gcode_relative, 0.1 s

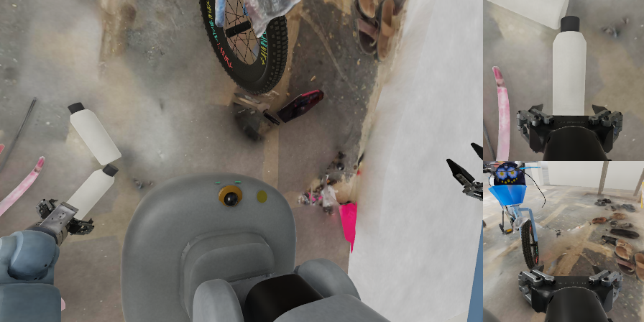R 293 -451 559, 75 31 -59, 37 -93 -3, 104. L 59 430 33, -1 1 -100, -62 -79 0, 104. Camera 298 200 836, -10 -37 -92, 4 -93 37

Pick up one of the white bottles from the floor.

T2 G91 G1 X-0.4 Y-0.1 Z-2.1
